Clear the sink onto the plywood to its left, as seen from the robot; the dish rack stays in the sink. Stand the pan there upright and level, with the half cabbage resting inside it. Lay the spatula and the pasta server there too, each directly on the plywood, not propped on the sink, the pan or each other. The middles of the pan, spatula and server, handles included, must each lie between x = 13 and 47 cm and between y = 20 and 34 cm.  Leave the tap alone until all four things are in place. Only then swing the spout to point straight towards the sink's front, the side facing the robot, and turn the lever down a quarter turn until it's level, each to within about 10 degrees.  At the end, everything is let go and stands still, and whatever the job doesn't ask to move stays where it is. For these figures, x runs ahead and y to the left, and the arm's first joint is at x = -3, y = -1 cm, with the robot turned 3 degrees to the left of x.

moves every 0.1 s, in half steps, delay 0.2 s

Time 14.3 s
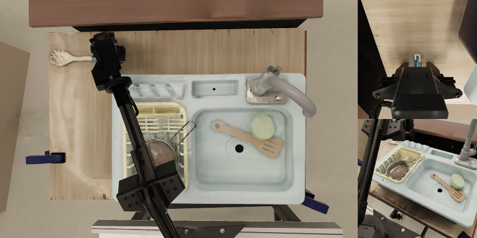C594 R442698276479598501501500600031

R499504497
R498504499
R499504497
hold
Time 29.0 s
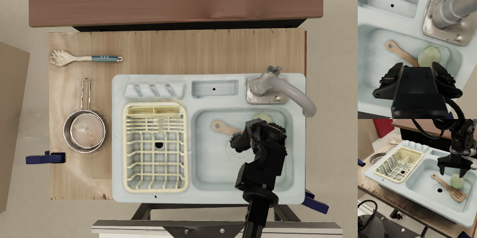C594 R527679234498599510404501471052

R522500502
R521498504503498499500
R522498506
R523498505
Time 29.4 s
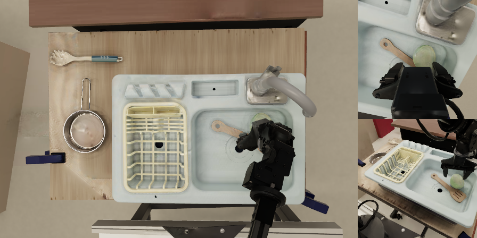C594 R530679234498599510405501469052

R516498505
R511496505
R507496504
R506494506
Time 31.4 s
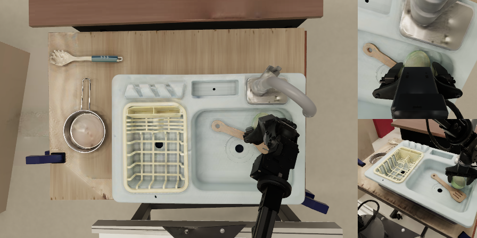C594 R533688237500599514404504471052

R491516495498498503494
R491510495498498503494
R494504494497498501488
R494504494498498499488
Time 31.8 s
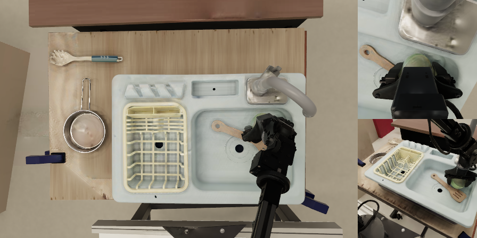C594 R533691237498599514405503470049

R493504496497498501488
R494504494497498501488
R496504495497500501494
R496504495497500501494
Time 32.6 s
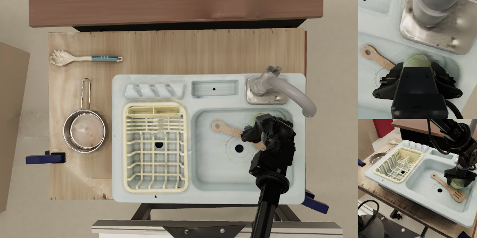C594 R532690236497599513404501471047

R489428507
R479426511
R486448512
R500472512505498496500
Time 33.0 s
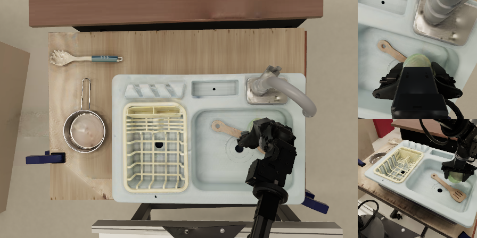C594 R528679235496599511404499472048

R508488507
R508488510
R506486509
R506488509
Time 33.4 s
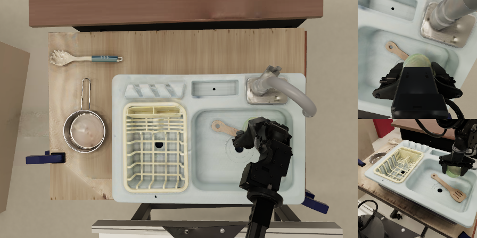C594 R527677235496599512404500470048

R505492503
R505494503
R503496502
hold
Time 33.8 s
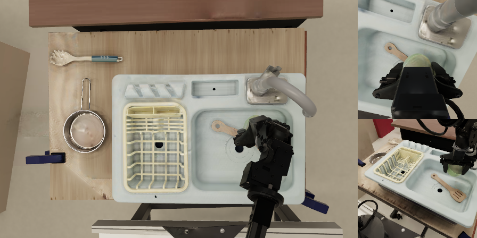C594 R528676236497599513404501470048

hold
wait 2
R477494500500506500500
R453490500500510500500
R433486499500510500500
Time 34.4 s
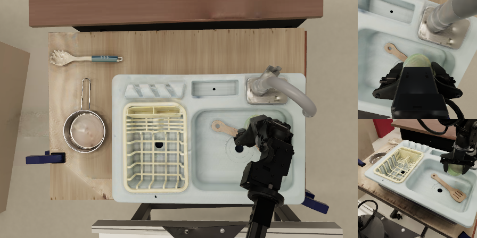C594 R527675237498599513403501474048

R426488495499510502500
R425490492499510502500
R425492492497510501500
R425494492497510501500
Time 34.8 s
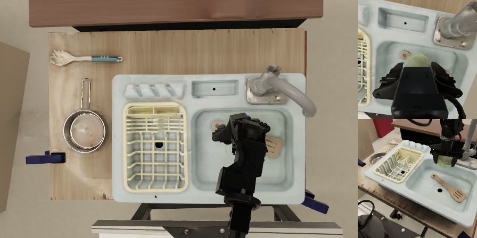C594 R514671238499599515401502484048

R424496494497510501500
R425496492497510501500
R425498492497510501500
R424498494498510499500
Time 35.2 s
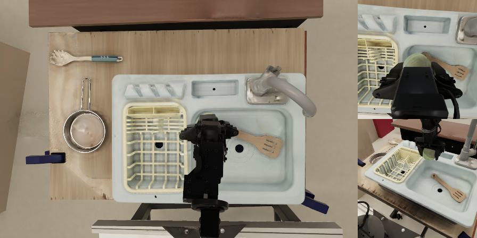C594 R500669237500599514400501495048

R426500495500510500500
R425500496499510502500
R424502498497510501500
R426504499498510499500
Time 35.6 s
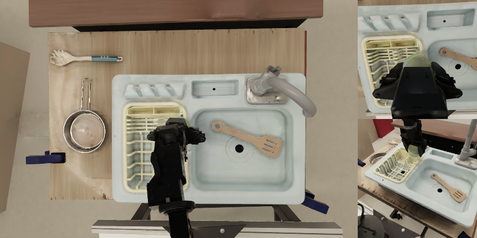C594 R486668235502599514400501506048

R425506496498510499500
R426506495498510499500
R428506496498510499500
R425510496500510500500
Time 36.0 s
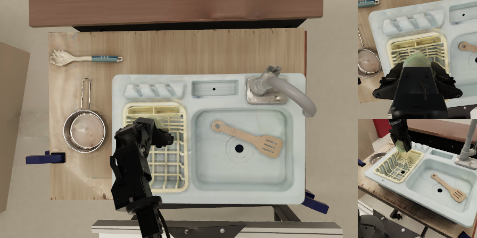C594 R471668235503599514401501517048

R425514496500510500500
R426520495496510500500
R428524496497510498500
R432532496498512499500
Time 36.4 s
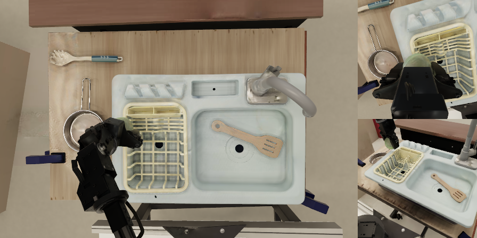C594 R457669235504599513404500527048

R433536494498512499500
R439546496498510499500
R444552496498512499500
R447558496498512499500
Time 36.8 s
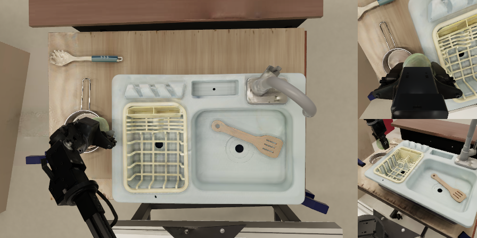C594 R444675234506599512407501537048

R448558497498512499500
R457560497498510499500
R469556497500504500500
R483540497
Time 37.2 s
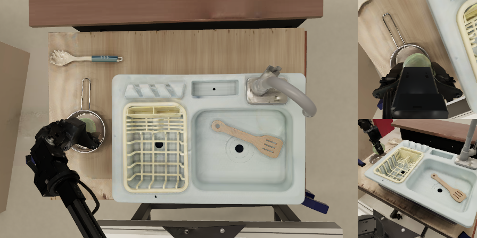C594 R435685234508599510411502546048

R492534498
R494530499
R497532498
R498526496
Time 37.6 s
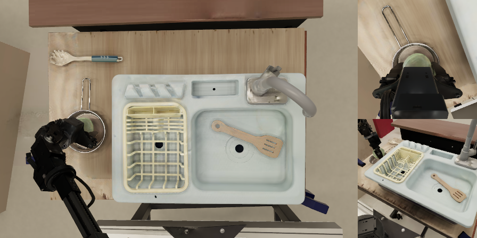C594 R433691234508599511412502547048

R497524493
R499522495
R499524495
R500524493
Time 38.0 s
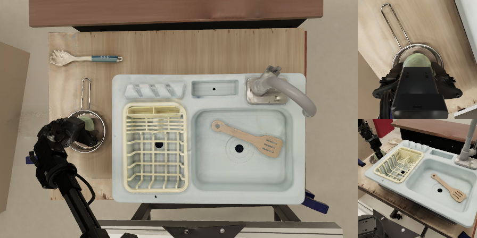C594 R432694234507599511412501547048

R501526494
R501520494
R504516493497500498514
R504510493498500499509
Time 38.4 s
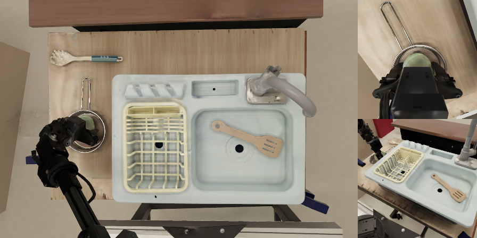C594 R432696235507599512412501547048

R501510494498500499507
R501510494
R501510494
R500506496
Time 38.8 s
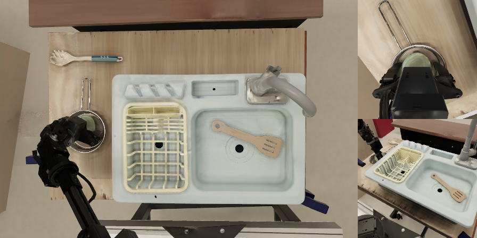C594 R432696234507599512412501547055

R500504496
R499504497
hold
hold
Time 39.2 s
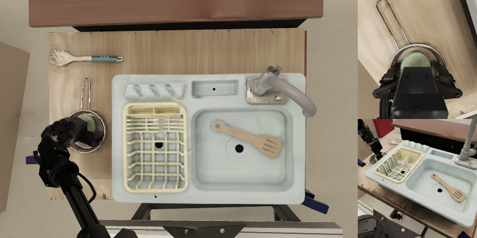C594 R432697234507599511412501547055

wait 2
R497486501
R493470503
R492464502
R491458499
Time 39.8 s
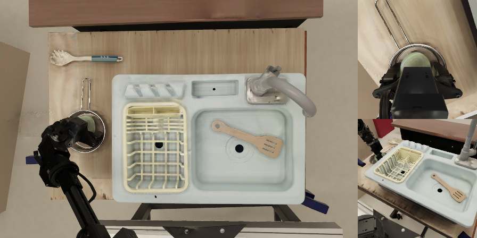C594 R433697233508599510412503547055

R497438501501504503500
R507420500502508504500
R526418499502518504500
R539424501500528504500
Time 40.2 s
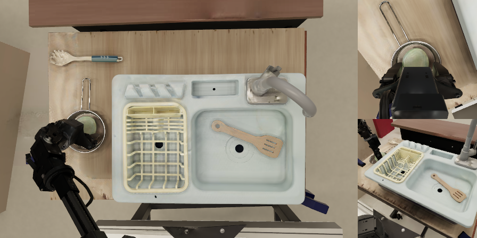C594 R433688233509599511412503548055

R553440497498530503500
R563454496498532503500
R572466497498532503500
R574474498497532505500
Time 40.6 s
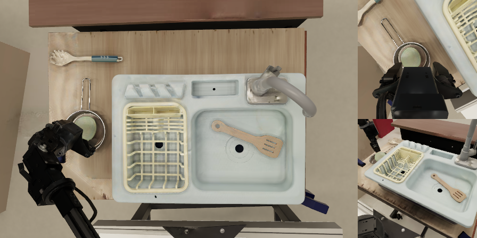C594 R440675232508599511422500563055

R577482497497532505495
R578488498498532503495
R577492497498534503495
R574494498499532506500
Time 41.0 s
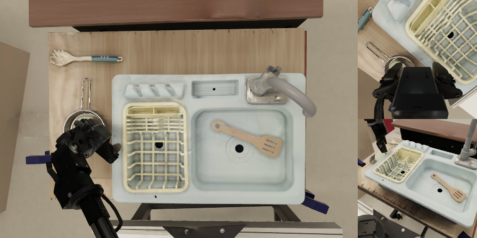C594 R454672232510599507436501577051

R575496499499532506500
R575494499500532504500
R577496497500534504500
R577496497500534504500
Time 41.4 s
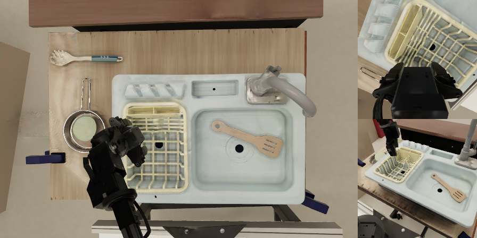C594 R467672232509600504453500588050

R575498499500532504500
R573498500501532505500
R574502498499534506495
R577506497499534506495
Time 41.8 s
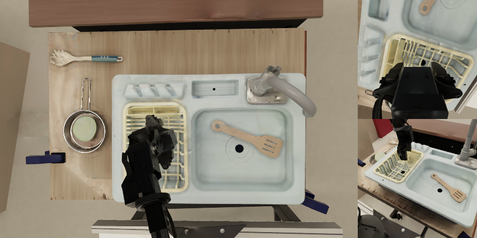C594 R481672232507600502472500596050

R577510497500532504495
R574512498500532504500
R571516499500532504500
R572522497500532504500
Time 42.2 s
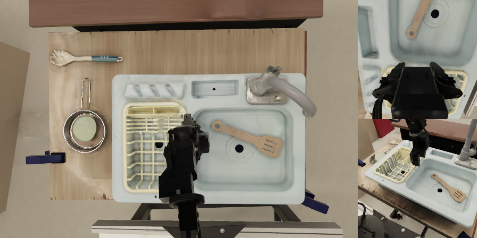C594 R495674232505600501494500600043

R570524496500530504500
R566528496497528505500
R543520495498520503500
R534516497498516503500
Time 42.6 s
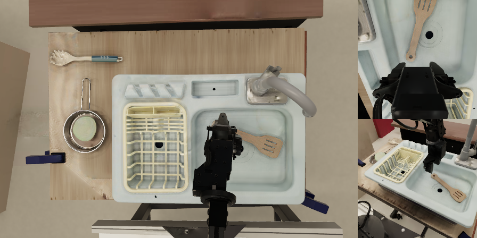C594 R508678233503600500514499599043

R533514499498516503500
R535516500498516503500
R531514500501514503500
R519506500501510503500
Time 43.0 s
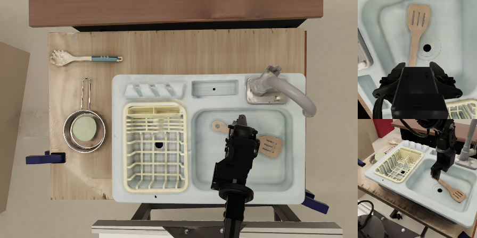C594 R514682232502600497524503597043

R515504502501508503495
R515504502501508503495
R517504503502508501500
R517502506503510502500
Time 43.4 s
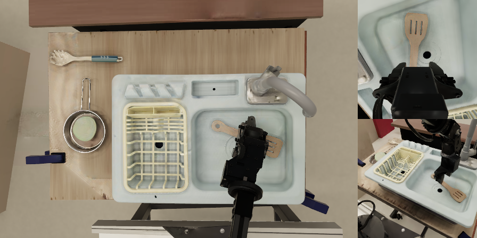C594 R517683231501600496528504596039

R517502506502508501500
R516502505502506501500
R509500505
R507498504
